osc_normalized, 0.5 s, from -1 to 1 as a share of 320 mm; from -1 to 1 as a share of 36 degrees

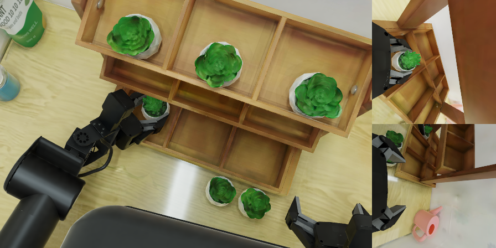R 256 -224 146, 79 14 -59, 15 -99 -3, 107. L 368 146 45, 70 -47 -54, -56 -83 0, 55. Camera 154 16 906, 22 6 -97, 26 -97 0

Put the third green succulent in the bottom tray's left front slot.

[0.000, 0.000, 0.000, 0.000, 0.000, 0.000, -1.00, 0.000, 0.002, 0.001, -0.003, -0.004, -0.001, -0.40]
